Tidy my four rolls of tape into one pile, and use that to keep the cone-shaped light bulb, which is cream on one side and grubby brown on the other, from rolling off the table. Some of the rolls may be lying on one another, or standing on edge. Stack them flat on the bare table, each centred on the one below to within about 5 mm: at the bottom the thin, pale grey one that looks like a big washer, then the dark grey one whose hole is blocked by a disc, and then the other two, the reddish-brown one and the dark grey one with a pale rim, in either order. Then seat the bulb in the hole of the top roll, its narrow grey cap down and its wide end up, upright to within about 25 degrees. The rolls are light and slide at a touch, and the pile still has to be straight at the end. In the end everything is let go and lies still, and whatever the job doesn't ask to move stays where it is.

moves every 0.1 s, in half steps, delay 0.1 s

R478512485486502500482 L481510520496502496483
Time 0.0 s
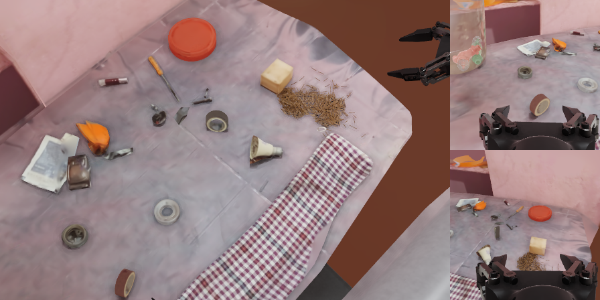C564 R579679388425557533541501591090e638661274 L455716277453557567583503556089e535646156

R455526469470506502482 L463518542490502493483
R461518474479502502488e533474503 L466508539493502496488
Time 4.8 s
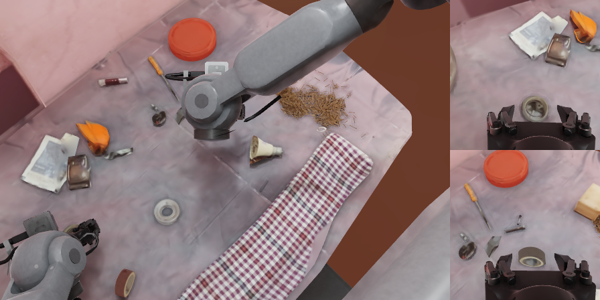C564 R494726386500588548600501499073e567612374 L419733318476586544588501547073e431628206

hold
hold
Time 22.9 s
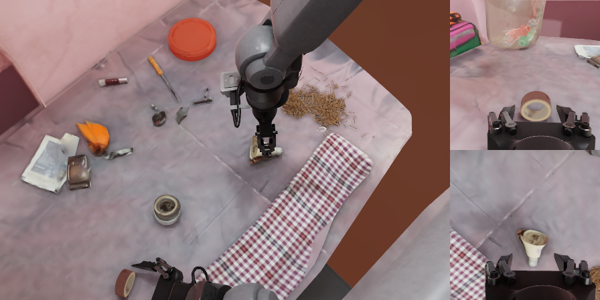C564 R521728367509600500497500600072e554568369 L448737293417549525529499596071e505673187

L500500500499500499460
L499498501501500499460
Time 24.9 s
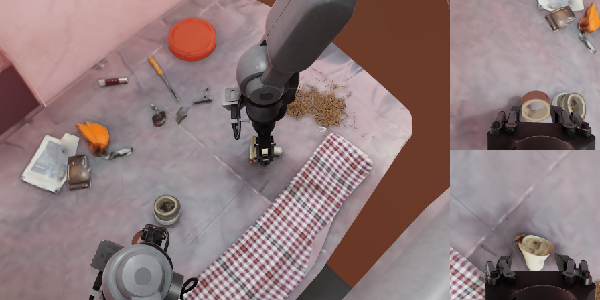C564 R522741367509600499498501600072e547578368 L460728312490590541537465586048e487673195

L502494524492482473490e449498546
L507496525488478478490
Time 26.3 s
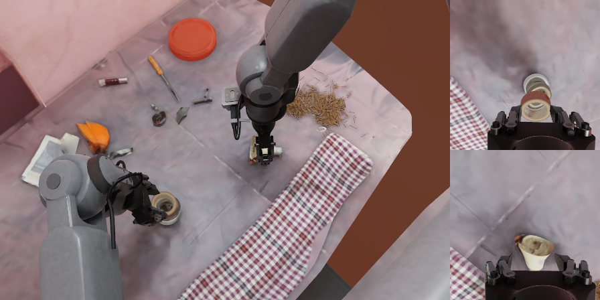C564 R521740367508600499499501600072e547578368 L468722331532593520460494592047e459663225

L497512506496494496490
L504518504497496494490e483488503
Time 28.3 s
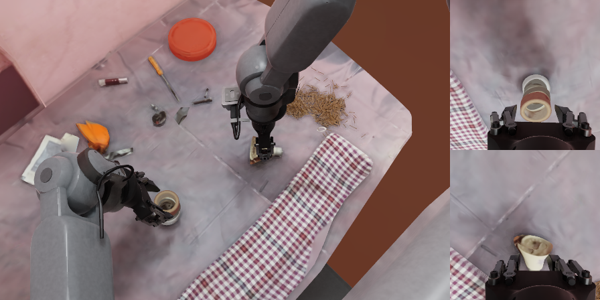C564 R521740367509600500499501600045e547578368 L468728333536592518454501589068e455660228

R499500499500500500460
R499500499500500500460
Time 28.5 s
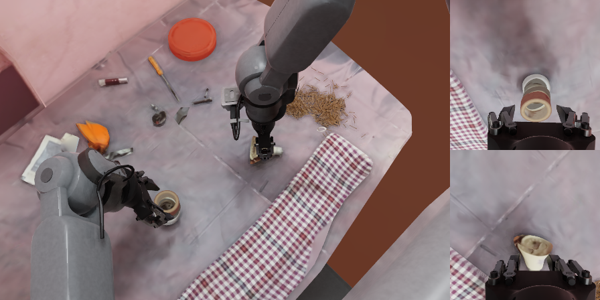C564 R521740367509600500499500600045e547578368 L468728333536592518454501589072e455660228

hold
R488474492499500501490 L489474509
R477448484499500504490 L478448518
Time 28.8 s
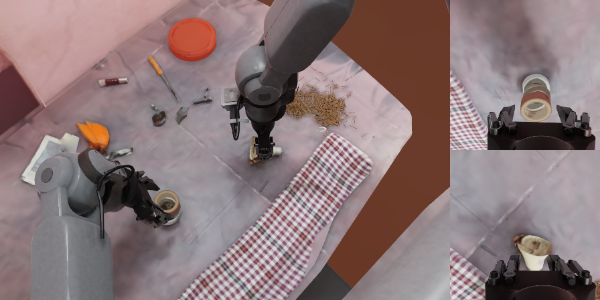C564 R521739367509600500499501600045e547576367 L468727332536592517454502589072e454659228

R464452480501500520490 L456452538
R464470480500502533490 L444472546
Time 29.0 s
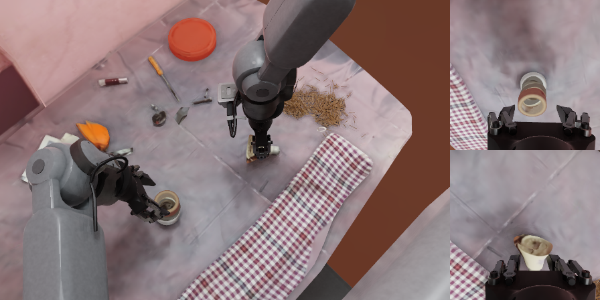C564 R516734365502600500499500600045e549572368 L465721336536592518454500589072e453658232

R491488483498502520490 L460492525
R484484479499502518490 L463496523
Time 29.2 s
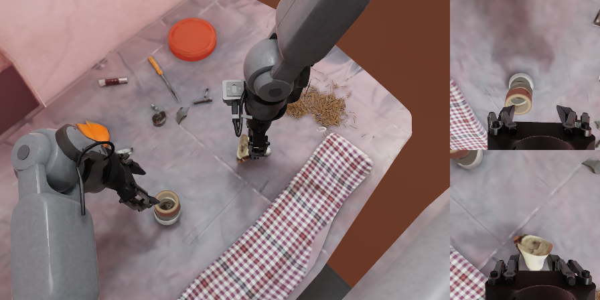C564 R514732363493600499499501600045e553571369 L460720339536592518454500589072e452656235

R458478472501502531490 L459498530
R452474461498502537490e562508525 L453494533
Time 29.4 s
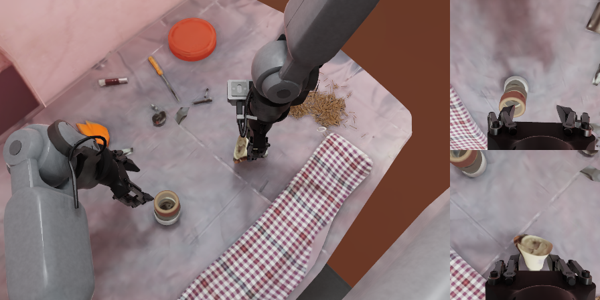C564 R509730361482598501500499600045e557570371 L456720342536592518454500589072e451654239

R455474458498502534490e562518525 L458496527
R455476458497504535490 L467498521
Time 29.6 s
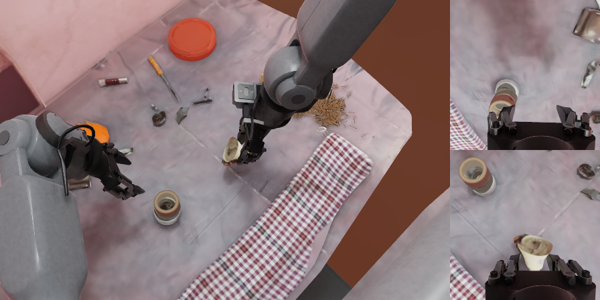C564 R503727358469595501500499600045e563572373 L452720345536592518454500589072e450652243

R453476456497502535490 L472498518
R457480458498502534490 L482498511
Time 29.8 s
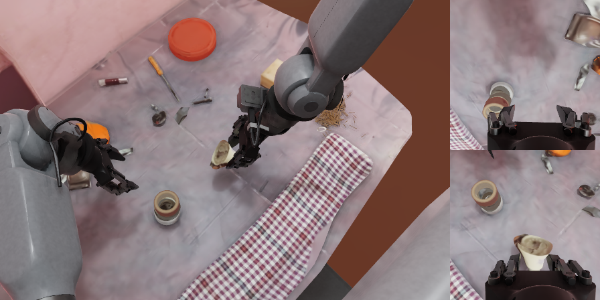C564 R497724354456590501501499600045e566574375 L450720347536592518454501589072e450651245

R455478458498502534490 L489498509
R459480456498502534490 L495498506
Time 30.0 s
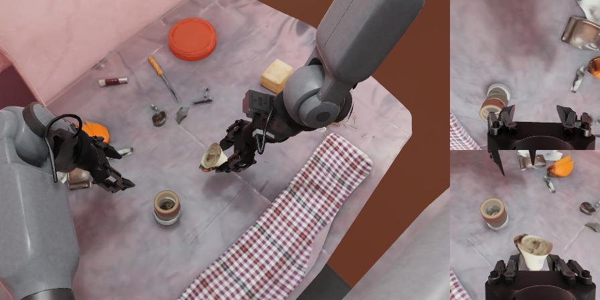C564 R491721351444583502502499600045e568578376 L449719348536592518454501589072e450650247

R455480458498502534490e520556511 L497498503
R457484455497502533490e516562509
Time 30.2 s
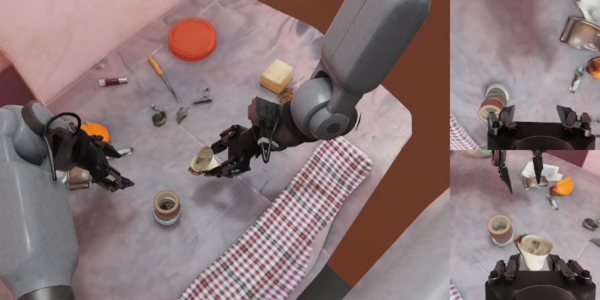C564 R486719347434575503502498600045e570583377 L448719348536592518454501589072e450650247

R456480459497502535490
R456482459498500534490
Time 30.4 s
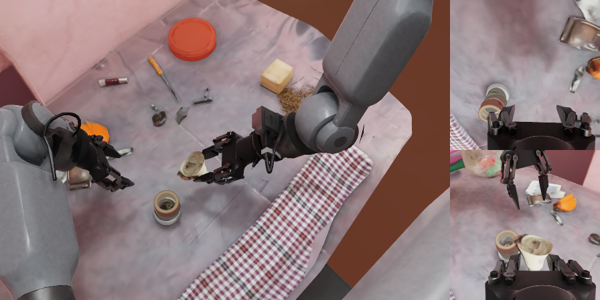C564 R480715343424565503503499600045e570589377 L448719348536592518454501589072e450650247

R459486465498502531490
R474494473498500520490e527564503
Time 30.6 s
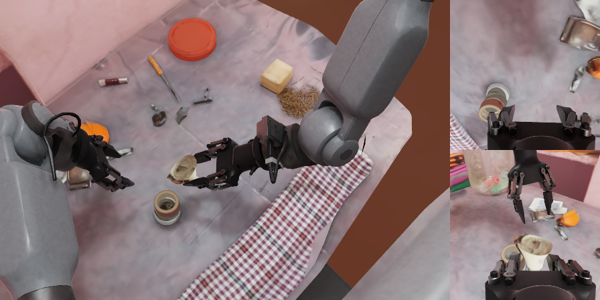C564 R475713341416555503504500600045e570595377 L448719348536592518454501589072e450650247

R479498475499500516490e541566503
R478490488498504520490
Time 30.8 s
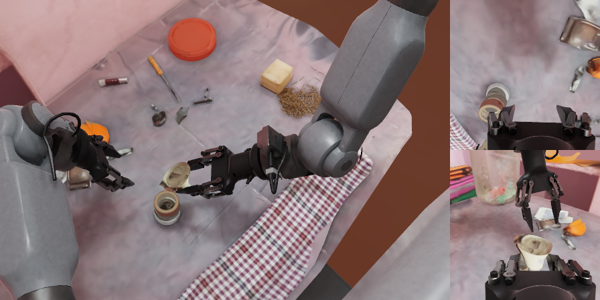C564 R473712338413550503503499600045e572601377 L448719348536592518454501589072e450650247

R480494484496502519490
R485498486499502513490e530552495
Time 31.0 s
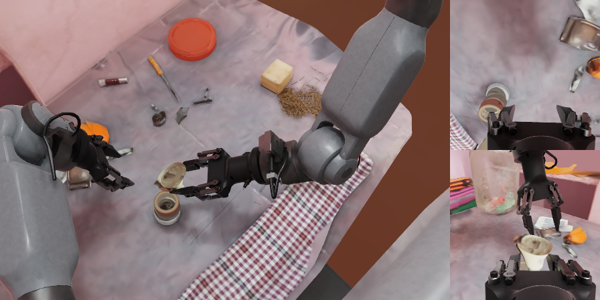C564 R470711337410544503504501600045e574606377 L448719348536592518454501589072e450650247

R485502486502500510490e537554496
R491506495499502507490
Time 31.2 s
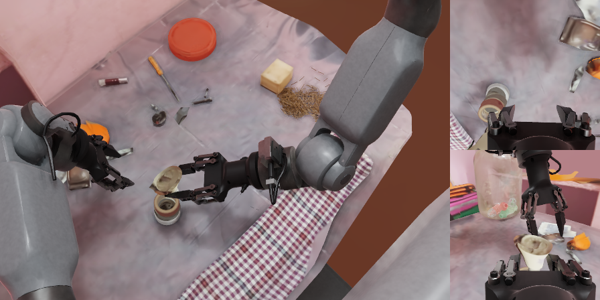C564 R468710334408540503503500600045e576610377 L448719348536592518454501589072e450650247

R491508497499502507490
R491502495499502507490e522534494
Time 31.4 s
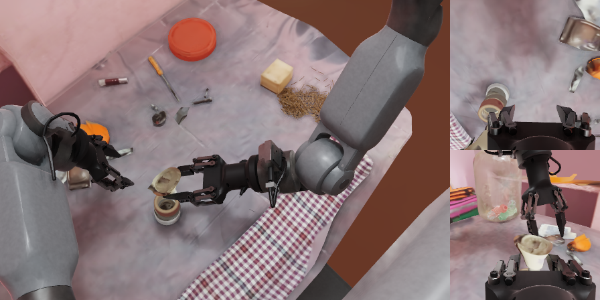C564 R468711335407538504504501600045e578614376 L448719348536592518454501589072e450650247

R493504490e529536492
R496504496499502504490
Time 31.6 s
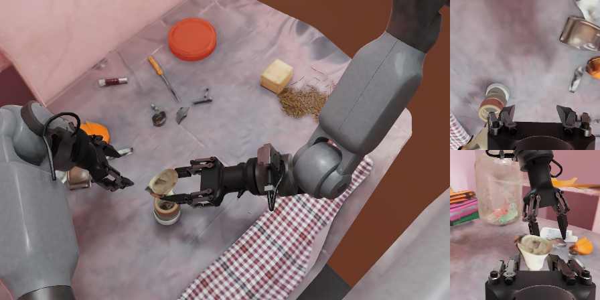C564 R467711333407537503504501600045e580617375 L448719348536592518454501589072e450650247

R494504497500500506490
R494506495
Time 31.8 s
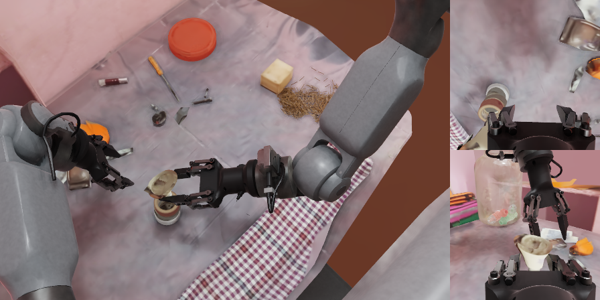C564 R466712334406535504504501600045e581619375 L448719348536592518454501589072e450650247

R494502495e520522494
R496498496e521518495
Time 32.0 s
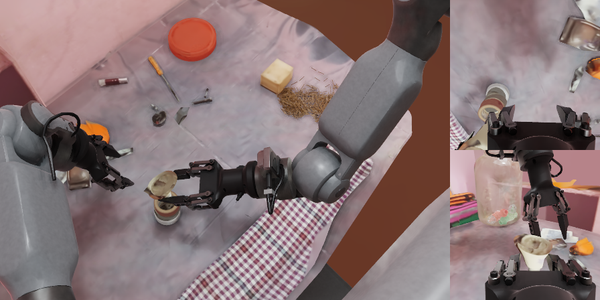C564 R465712332406534503503500600045e582620374 L448719348536592518454501589072e450650247

R504500504
hold
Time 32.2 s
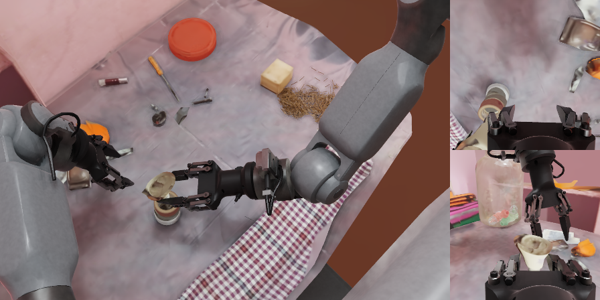C564 R465712333406534503504501600045e583621374 L448719348536592518454501589072e450650247

hold
hold
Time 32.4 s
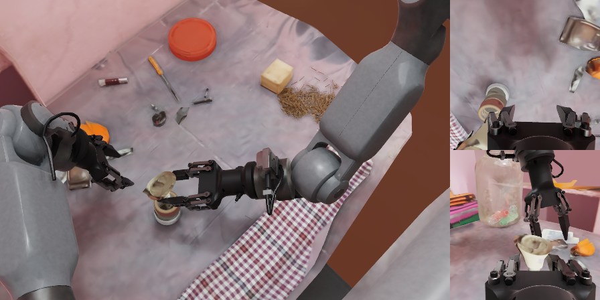C564 R465712333406534504504501600045e583622374 L448719348536592518454501589072e450650247

hold
R500514497
R500528497
R499532499e511536485
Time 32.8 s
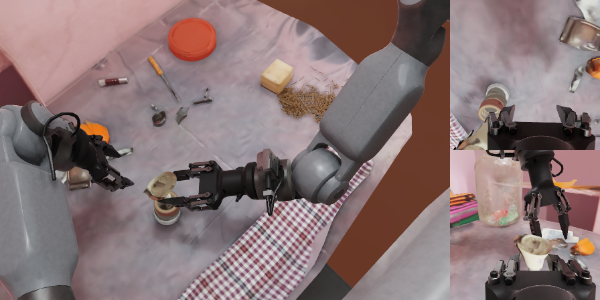C564 R466714333406534504504501600045e583623373 L448719348536592518454501589072e450650247

R498524496e518536487
R503522503
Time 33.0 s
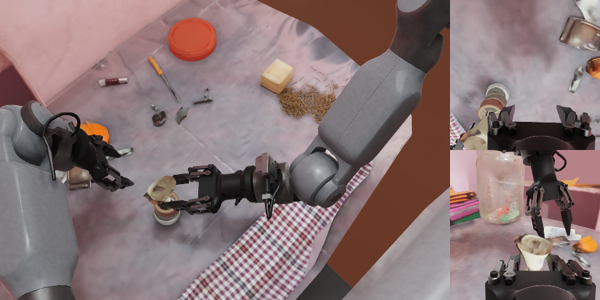C564 R465717332406534503504501600045e584626372 L448719348536592518454501589072e450650247

R503518503
R499514501
